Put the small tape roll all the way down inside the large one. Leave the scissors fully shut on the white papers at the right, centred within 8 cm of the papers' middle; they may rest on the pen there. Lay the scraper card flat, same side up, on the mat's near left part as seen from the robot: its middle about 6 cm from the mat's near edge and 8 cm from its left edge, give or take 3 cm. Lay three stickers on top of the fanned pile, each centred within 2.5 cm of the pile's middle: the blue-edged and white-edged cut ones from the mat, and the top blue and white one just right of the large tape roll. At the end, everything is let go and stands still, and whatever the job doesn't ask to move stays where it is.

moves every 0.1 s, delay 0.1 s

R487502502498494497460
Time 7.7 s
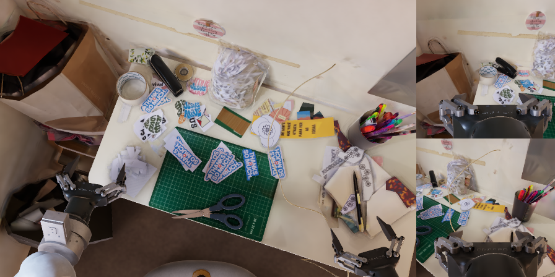C576 R581737260480557580597499525102e573698115 L443732295514555583599498485102e368694169

R474503505496489495460
R453504509493480491465
R440505512491473488485e583490543
R433504513491470488495e637438578
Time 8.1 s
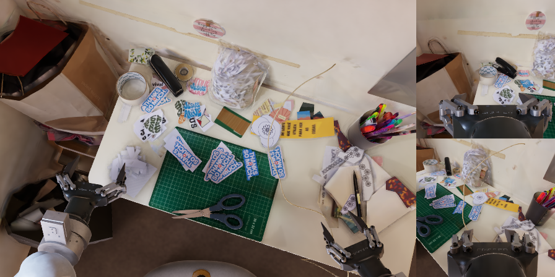C576 R572739262474564572592494538063e583697119 L443732295514555583599498485102e368694169

R434506512491470487500
R434519503487468484500e617393660
R435524499490465485500e567427656
R467521498490478484500e534439617
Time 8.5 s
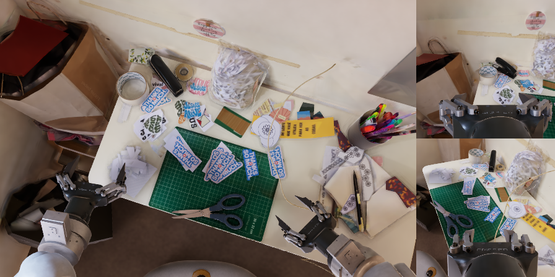C576 R542740268457575551568490572058e629674158 L443732295514555583599498485102e368694169

R473530499490476483500e516437630
R487527499490481480500e507423627
R481538499488474475500e487405664
R475552498486466468500e460394695
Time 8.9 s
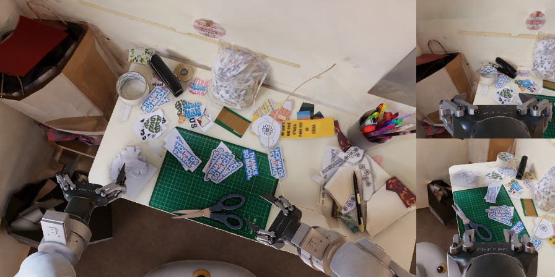C576 R525741267448576539554493584058e633671185 L443732295514555583599498485102e368694169

R471566497485458461500e427385718
R479580499486452455500e400379723
R495592503489448448500e373373715
R527592514496458449500e380376673
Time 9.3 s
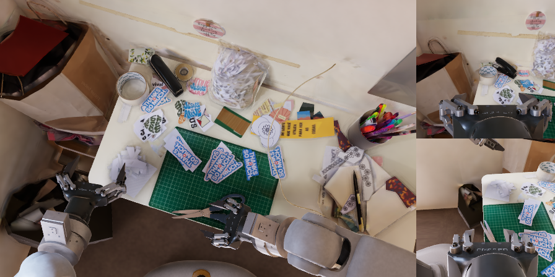C576 R497747260439578515529505595058e624669218 L443732295514555583599498485102e368694169

R553584528502471455500e396391623
R560556537506484467500e429420567
R540523530505495483500e468461523
R511504508501500496500
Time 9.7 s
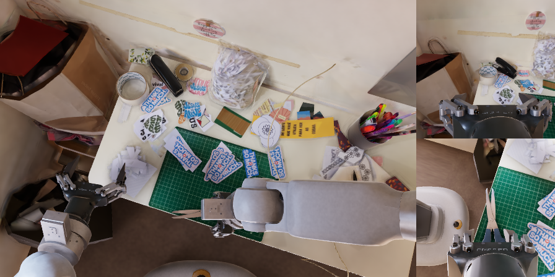C576 R505769265472596500499500600058e598644256 L443732295514555583599498485102e368694169

R502501499
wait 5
R501503500
R501505500
R501507500e487489507
R501507500e483485509
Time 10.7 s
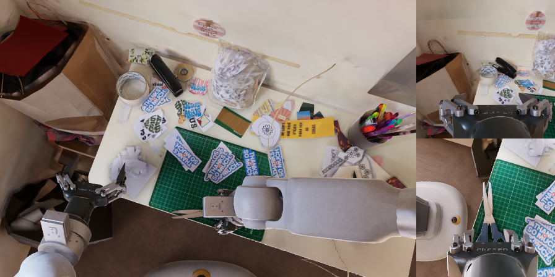C576 R507771265474596500500500600058e596643257 L443732295514555583599498485102e368694169

R503507502
R502507501
R500506500e484489507
R499505500e480485509
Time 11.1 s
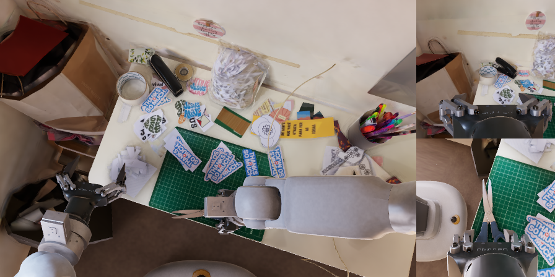C576 R507773266474597500500500600058e592640259 L443732295514555583599498485102e368694169

R502504502
R501505502
R500505500e487493505
R500500500
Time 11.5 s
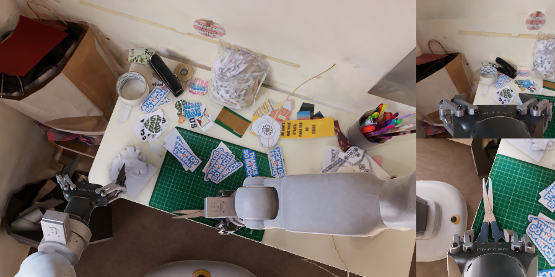C576 R508774266474597500500500600058e587636261 L443732295514555583599498485102e368694169

R500500500500500500500
R500499500
hold
R500499499500500500460
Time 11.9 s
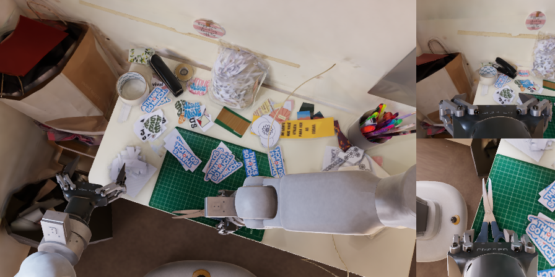C576 R508774266474597500500500600058e585633262 L443732295514555583599498485102e368694169

R500498499500500500460e499497500
R500499499500500500460
R499499500500500500461
R498500499500500500461
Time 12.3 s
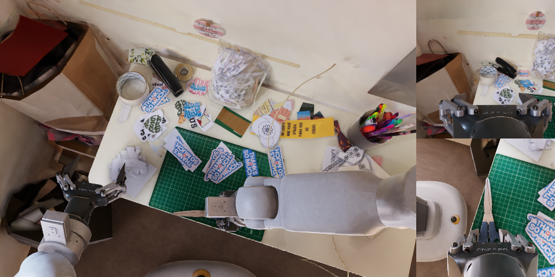C576 R508774266474597500501500600039e585633262 L443732295514555583599498485102e368694169

R498500500500499500461
hold
hold
hold
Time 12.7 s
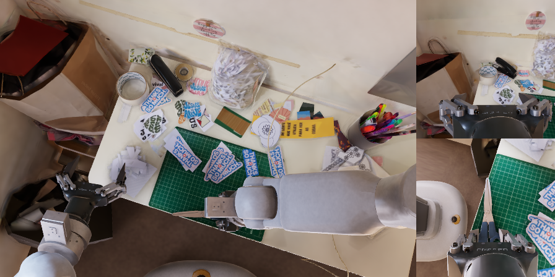C576 R508774265474597500500500600039e585632262 L443732295514555583599498485102e368694169

hold
R505486500500505500490
R510472500500509500490
R518452501500516501490
R523439501500520501490e536454462
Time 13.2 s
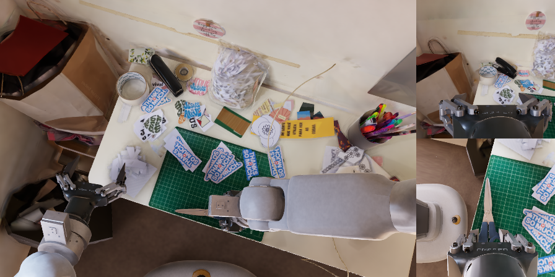C576 R510769265475597501507500600039e588629259 L443732295514555583599498485102e368694169

R535441500501523501490e541453451
R548450498501525500490
R561473492500525500490
R566489492501523500490
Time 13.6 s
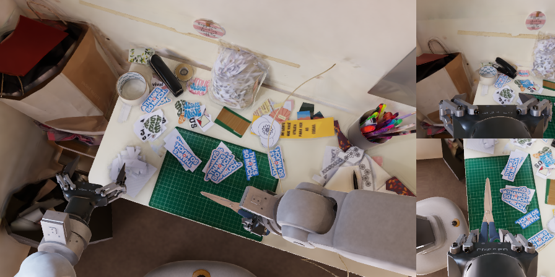C576 R524747266476597509539501592039e605613241 L443732295514555583599498485102e368694169

R570501489499523500490e542500434
R569502491499523501490e535503432
R570507494500523500490
R569511497500524500490
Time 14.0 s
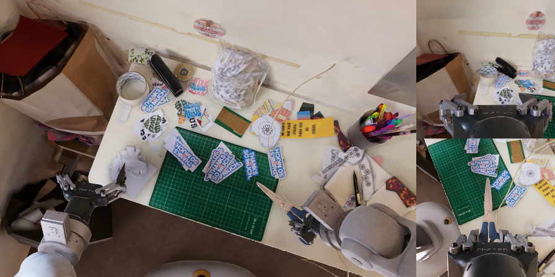C576 R555745263481597518569500572039e624614212 L443732295514555583599498485102e368694169

R567517503500524501490
R567521509500524501490e503498480
R565527513500524500490e496491503
R569531515499523498490
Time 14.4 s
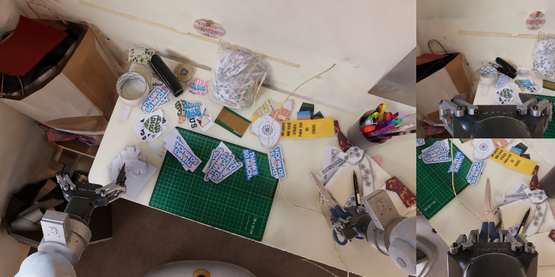C576 R581752265486596524589501546039e631619196 L443732295514555583599498485102e368694169

R565534514499522499490
R562533515500522499490e506521506
R546525513500517500490e503514509
R534518508499511499490
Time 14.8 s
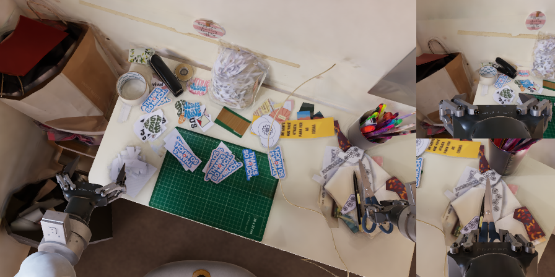C576 R605764271495596526599501517039e632624197 L443732295514555583599498485102e368694169

R516509504500505500490
R505503501
hold
hold
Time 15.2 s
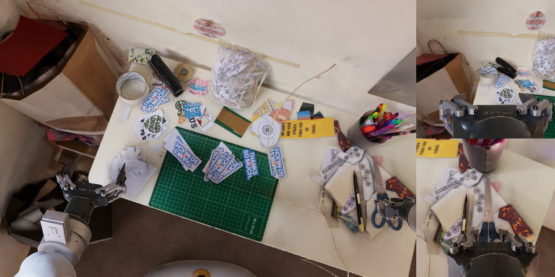C576 R611767273497597526599500510039e633626199 L443732295514555583599498485102e368694169

hold
R499508499
R500515499
R501515499
R501512500
R501506500500500500514
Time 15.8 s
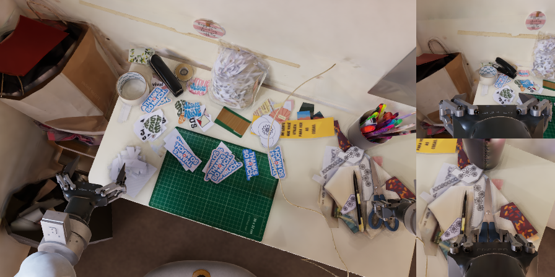C576 R611772272497597526599501510039e633629201 L443732295514555583599498485102e368694169

R501502500500500499511
R501500501500500499509
hold
hold
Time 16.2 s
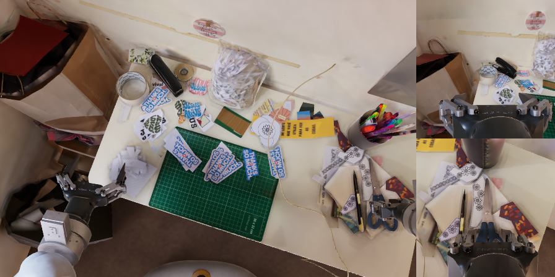C576 R611773272497597526599500510049e633629201 L443732295514555583599498485102e368694169

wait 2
R500488500
R500476500501500501500
R480473508504499502500
R460476512505498502500
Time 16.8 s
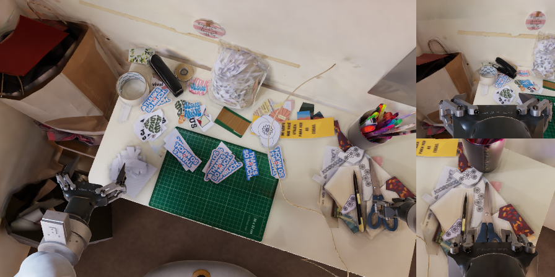C576 R611768273497596526599500510049e633627199 L443732295514555583599498485102e368694169

R442490516505498503500
R437502520505498503500
R434511516504497503500
R435512515504497502500
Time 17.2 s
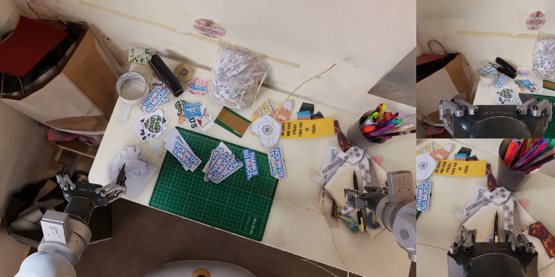C576 R589764281494594534599503512049e632629206 L443732295514555583599498485102e368694169

R435512515503497502500e484515551
R435511515503497502500e482520548
R437510516503497502500
R438510515503497502500
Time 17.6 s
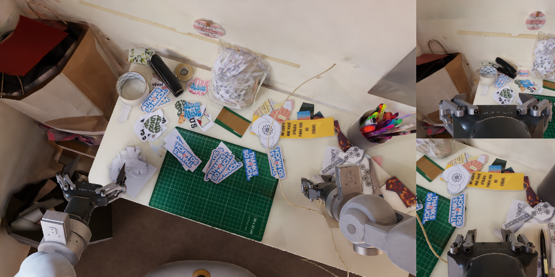C576 R564768288490591540599504514049e625634225 L443732295514555583599498485102e368694169

R454508512503498501500e481520532
R468506508e488518519
R486504504
R495501503
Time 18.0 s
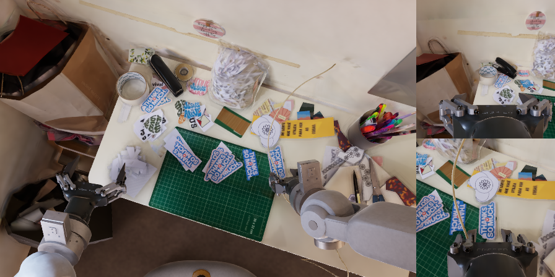C576 R547771292488590542598505517049e618640238 L443732295514555583599498485102e368694169

hold
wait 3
R500502500
R500505500
R499506499
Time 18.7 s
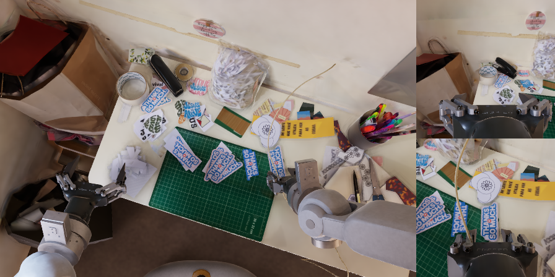C576 R547771292488590542599505516049e617640238 L443732295514555583599498485102e368694169

R499506499
R499505500
R499504500
R499503500
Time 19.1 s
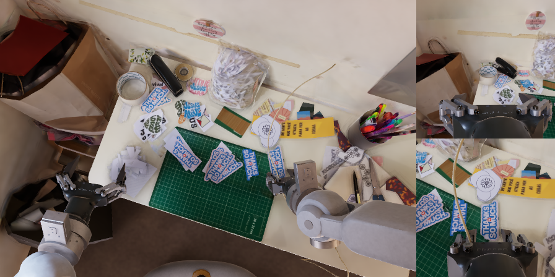C576 R547774292489590542599505516049e616642240 L443732295514555583599498485102e368694169

R499503500
R499504500
R499504500
R500500500
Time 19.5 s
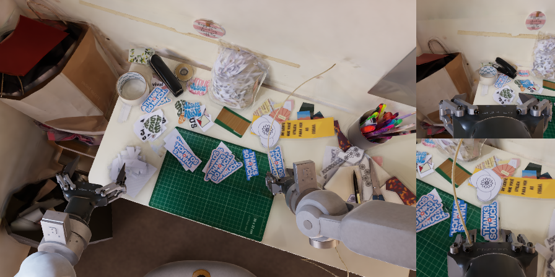C576 R547774293488590543599505516049e616643240 L443732295514555583599498485102e368694169

R500500500
hold
hold
R500501500
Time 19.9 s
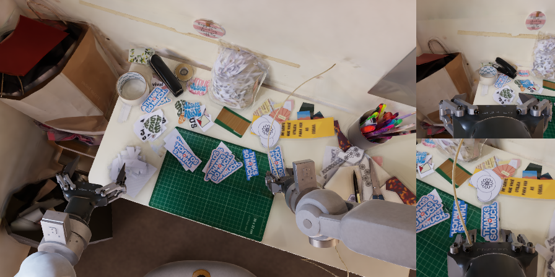C576 R547774293488590542599505516049e616643240 L443732295514555583599498485102e368694169

R500502500
hold
R500502499
R500501499500500500477
R500501499500500500477
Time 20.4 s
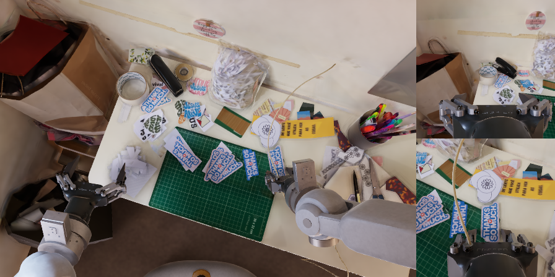C576 R547774293488590543599505517046e616643240 L443732295514555583599498485102e368694169

R500502498500500500483
R501502498500500500490
R501502498500500500490
R501502498500500500490
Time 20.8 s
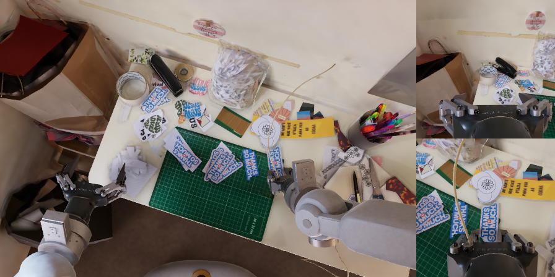C576 R546774293488590543598505517036e615643240 L443732295514555583599498485102e368694169

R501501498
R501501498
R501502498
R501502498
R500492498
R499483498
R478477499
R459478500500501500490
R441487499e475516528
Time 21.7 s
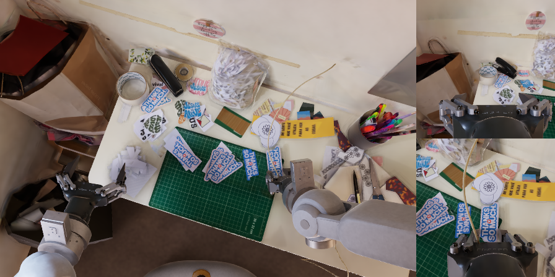C576 R545770292490590542599504515036e616640240 L443732295514555583599498485102e368694169

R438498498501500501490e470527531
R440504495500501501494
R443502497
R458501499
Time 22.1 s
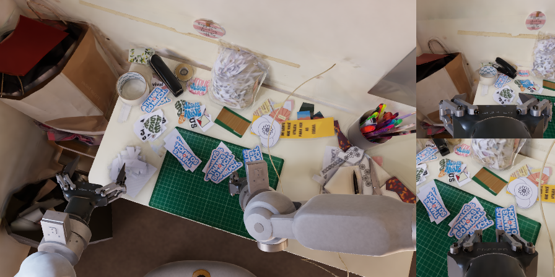C576 R520768291490590543599504514026e603648253 L443732295514555583599498485102e368694169

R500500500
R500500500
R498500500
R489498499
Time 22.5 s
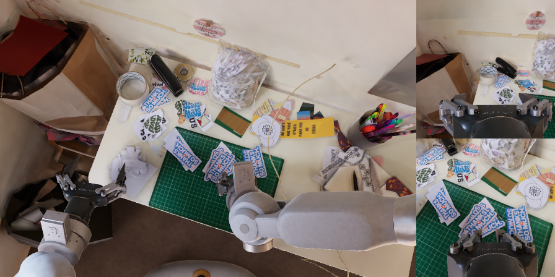C576 R514768291490590543599504514026e598650256 L443732295514555583599498485102e368694169

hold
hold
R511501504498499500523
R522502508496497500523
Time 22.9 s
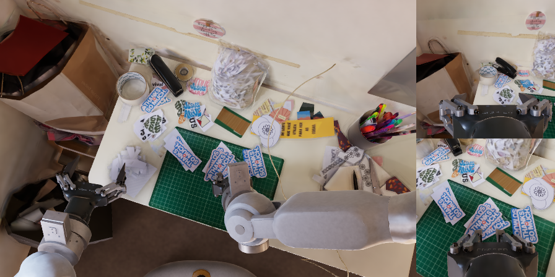C576 R513768291490590543599504514026e596650257 L443732295514555583599498485102e368694169

R542504517493496500517
R553505520491495500505
R549503520494497499500e528495476
R534502515497498499500e519501483
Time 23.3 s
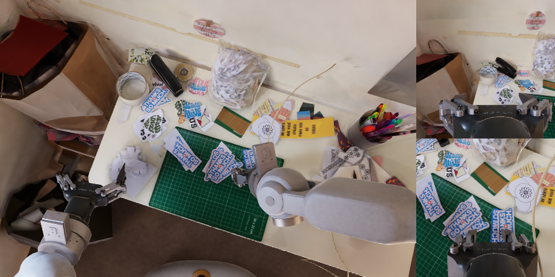C576 R528770295486594531597507522049e606645250 L443732295514555583599498485102e368694169

R513501506
R506500504
hold
hold
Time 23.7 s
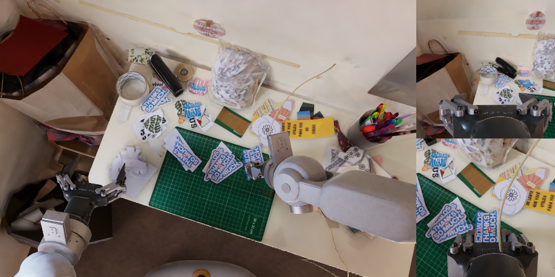C576 R534771298486595529597507523049e610646246 L443732295514555583599498485102e368694169

R500502501
R500504501
R500507499500501500500
R499507499
R499507498
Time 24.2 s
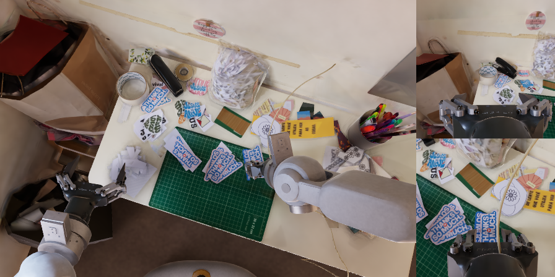C576 R534772298486595529597508522049e610646246 L443732295514555583599498485102e368694169

R500505499
R500505499
R500505499
R500505499
